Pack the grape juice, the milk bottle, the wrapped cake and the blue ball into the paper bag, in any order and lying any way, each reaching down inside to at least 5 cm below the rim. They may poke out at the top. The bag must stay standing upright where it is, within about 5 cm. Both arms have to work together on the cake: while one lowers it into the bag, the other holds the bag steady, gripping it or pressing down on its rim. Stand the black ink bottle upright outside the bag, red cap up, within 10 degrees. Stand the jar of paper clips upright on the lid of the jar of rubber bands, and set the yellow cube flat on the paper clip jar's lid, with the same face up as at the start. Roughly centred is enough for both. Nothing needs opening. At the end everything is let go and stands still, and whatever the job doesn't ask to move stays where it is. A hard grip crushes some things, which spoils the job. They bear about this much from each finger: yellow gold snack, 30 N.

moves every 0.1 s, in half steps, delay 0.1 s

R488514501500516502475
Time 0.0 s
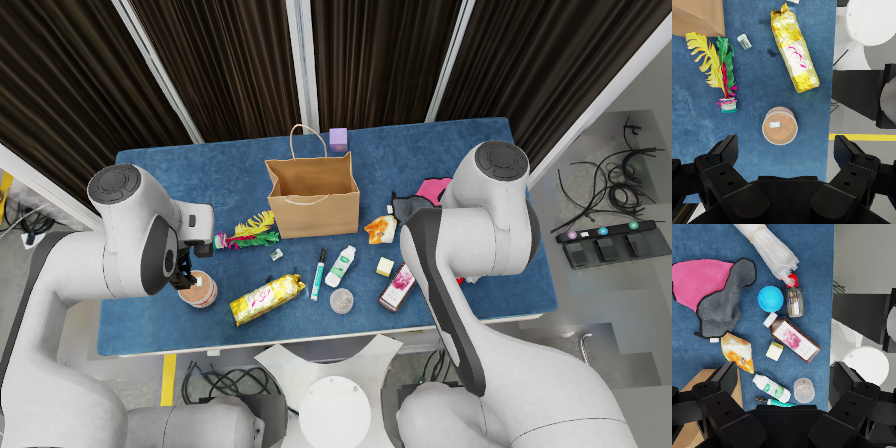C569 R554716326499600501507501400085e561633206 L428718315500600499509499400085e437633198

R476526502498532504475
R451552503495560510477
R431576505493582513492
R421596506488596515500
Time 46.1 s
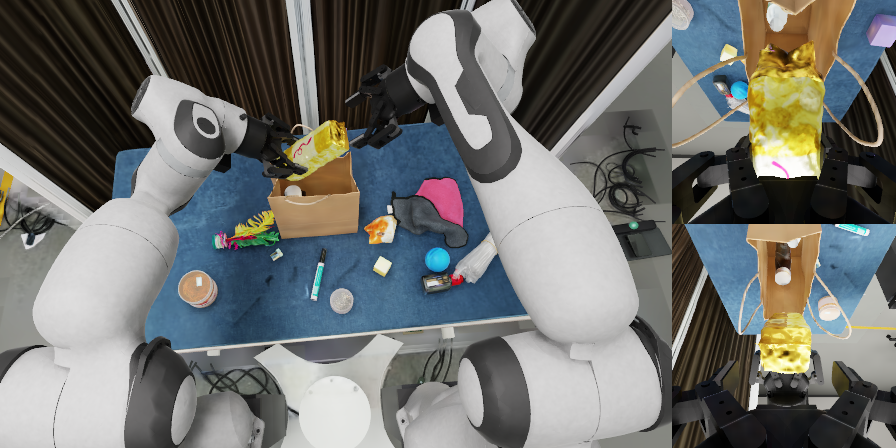C569 R506682371430571494509500400082e561625256 L483707368570571506490501600050e438626249

R501498494
R501498494
R501500494
R501502494
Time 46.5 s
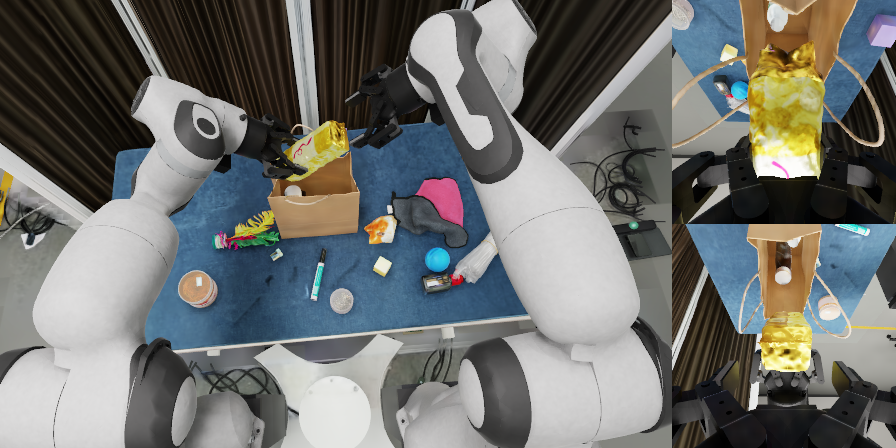C569 R506681371430571494509500400082e561625256 L483707368570571507490500600050e438626249

R500504496
R500504496
R500504498
hold
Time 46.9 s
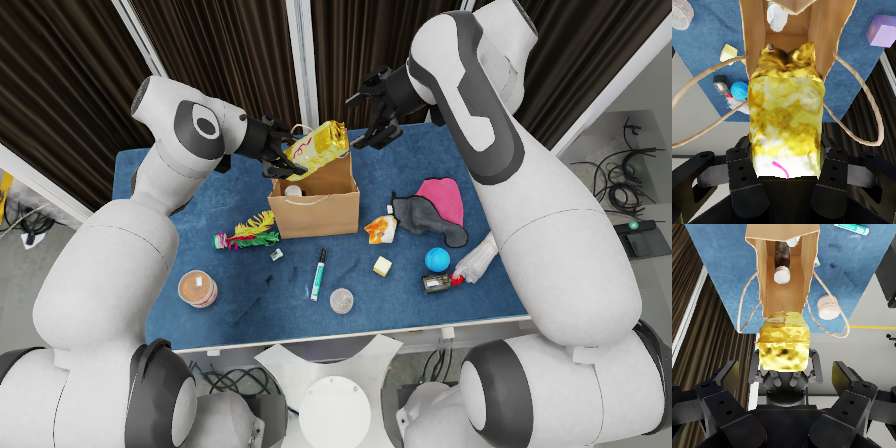C569 R506681370429571494509500400082e562625255 L483707368570571507490500600050e438626249

hold
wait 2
R486516503
R470534503
R456548500
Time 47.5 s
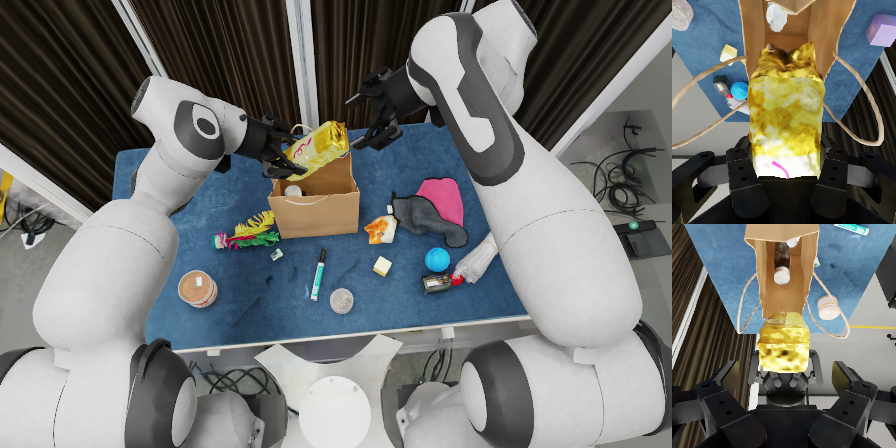C569 R505683370430571494508500400082e561625255 L483707368570571507491500600050e438626249

R448554499
R452548499
R459540504
R475526508
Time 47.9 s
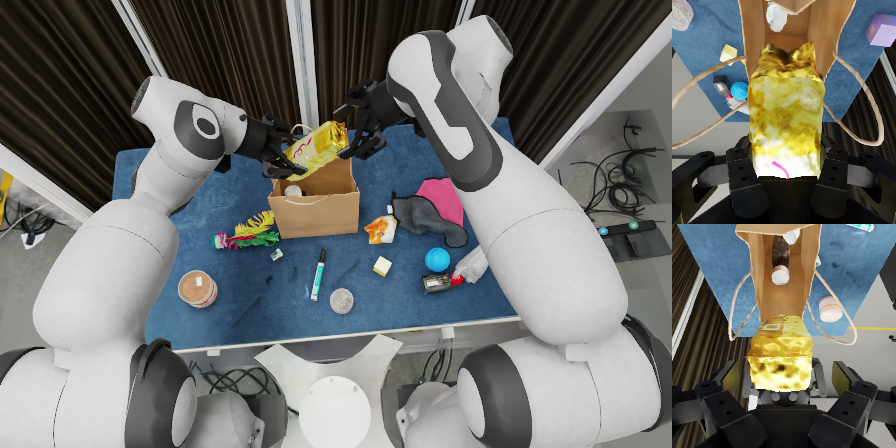C569 R498689369430571494508500400082e561625255 L483707368570571507491500600050e438626249

R485516511
R493510513
R495508514
R495506514502496502468
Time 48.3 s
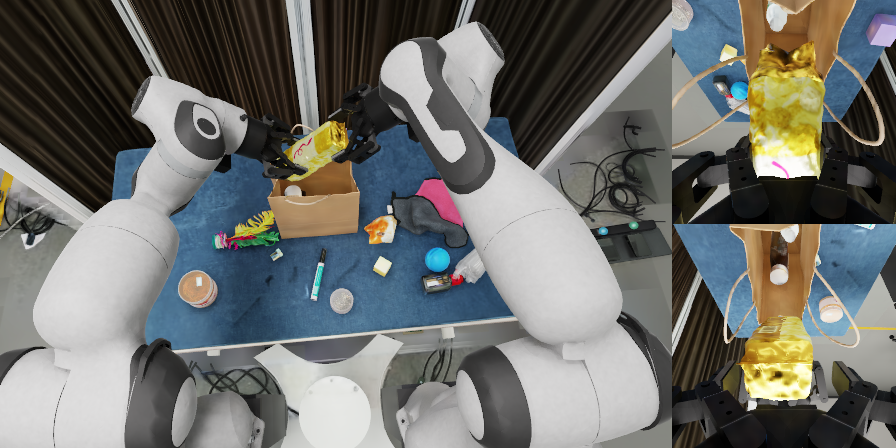C569 R497690368430571494507499400082e560625255 L483707368570571507491500600050e438626249

R495506514502496502468
R497504512500496500470
R499500512500498500485
R497498506
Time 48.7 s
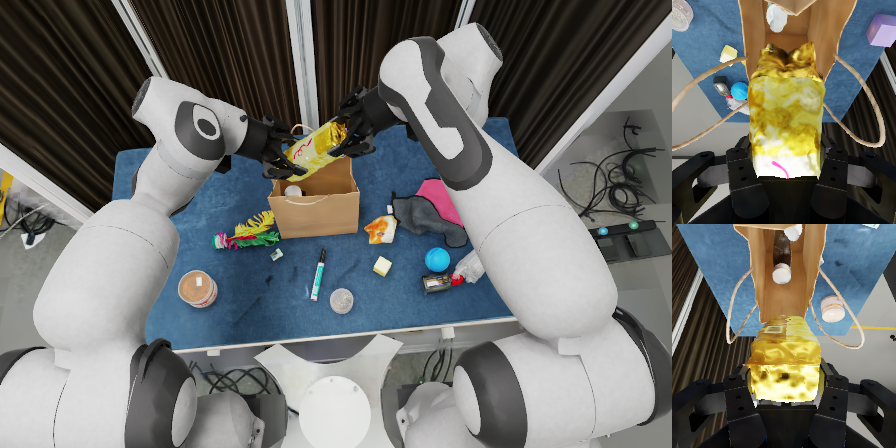C569 R497692370429571494508500400050e560625256 L483707368570571507490500600050e438626249

R500498502
hold
hold
L502496498498502500525
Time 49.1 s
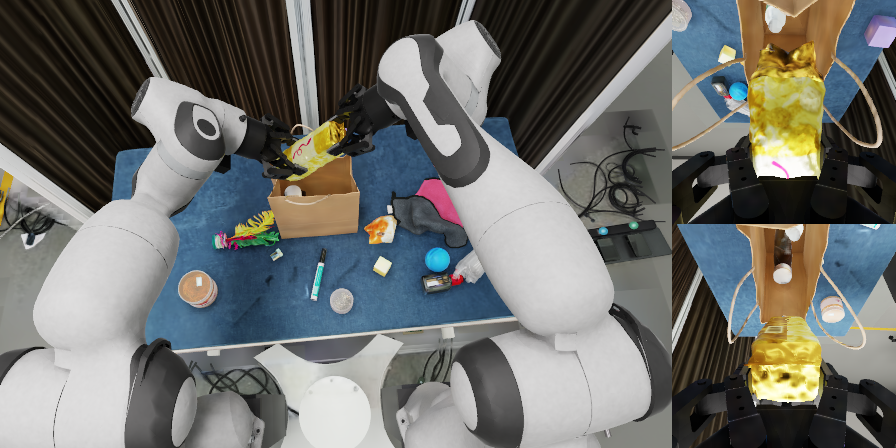C569 R497691370430571494509500400050e559626257 L483707368570571507490499600050e438626249

L500496498498502500525
L480476498498502500523
R500494498 L458458498500500500511
R500492498 L420426494
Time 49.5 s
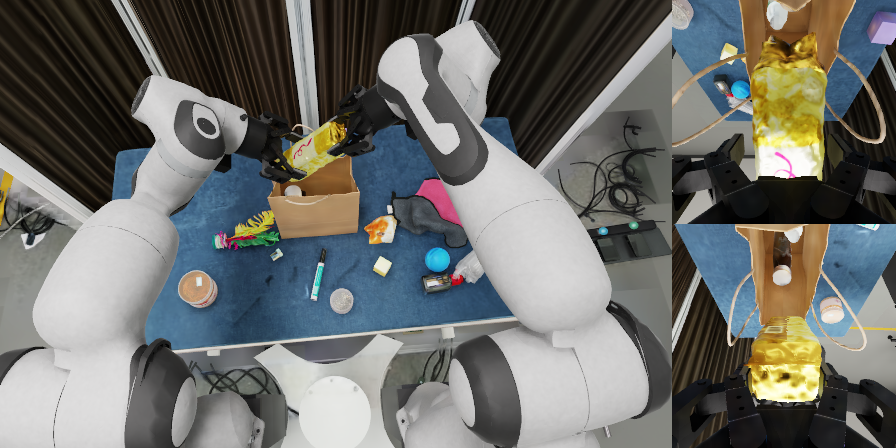C569 R497692370430571493509499400050e559626258 L483705368571570506491500600074e437626248

R500490498 L388402491
R498490498511490493500 L397420490501500486460
R498490496519482488500 L414452491501500470460
R498486496533464475500 L452538497503500454460
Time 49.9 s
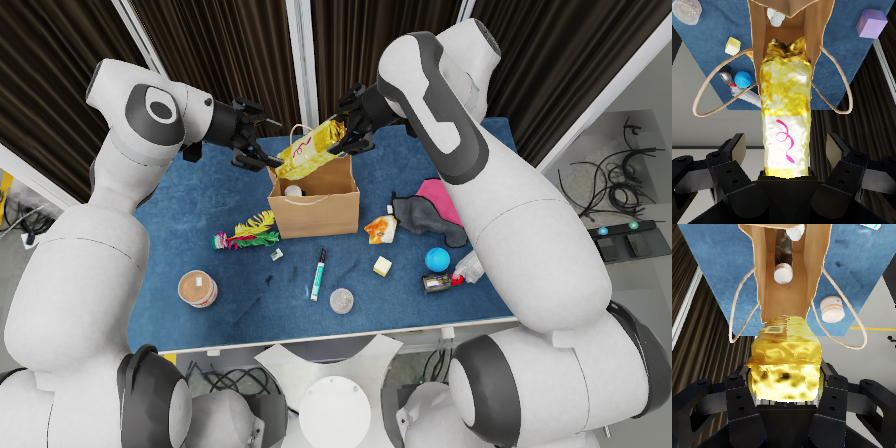C569 R496691371430571493512503401050e559626258 L470690366576564508491499600057e436625247

R499486494544450464500 L483614506504502444460
R499482494549438457500 L499654508501502450469
R497478494549432455500 L505664509500502456482
R498478496547428452500 L501634508499500470495
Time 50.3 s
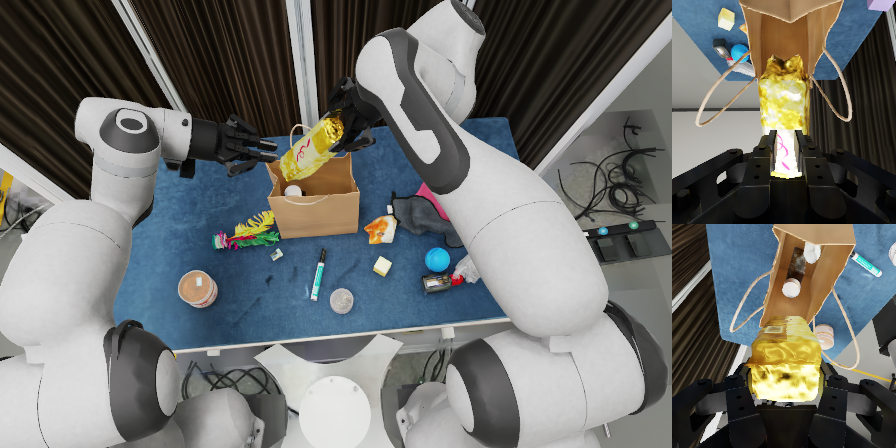C569 R495688370445583493540519411050e557626258 L469705367590542508491499600012e431627253

R500480500543426452500 L495604508500500480500
R502482504539422452500 L489580505499500490500
R501482508535420451500 L488568503
R501484512529420451500 L488562503
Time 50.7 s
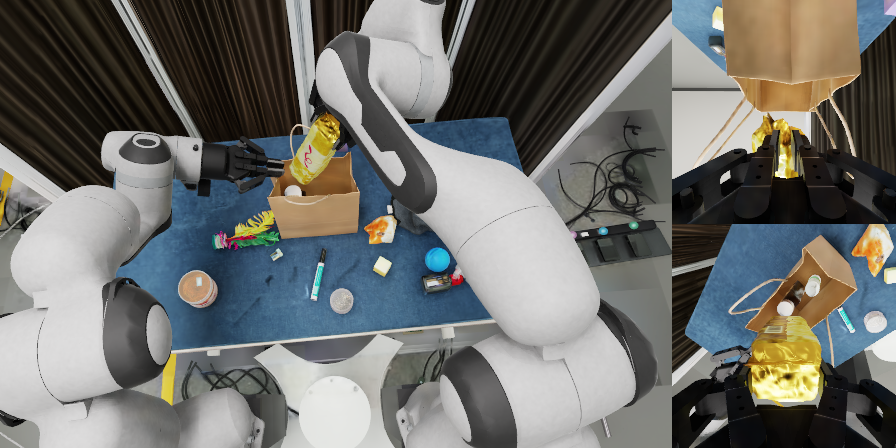C569 R495685368467594494575522438050e555626258 L470719367594535507492500600012e427631264

R501482514525418450500 L488562503
R500482516519420452500 L488562503
R500480518515420451500 L488562503
R502480518510430457500 L490548503
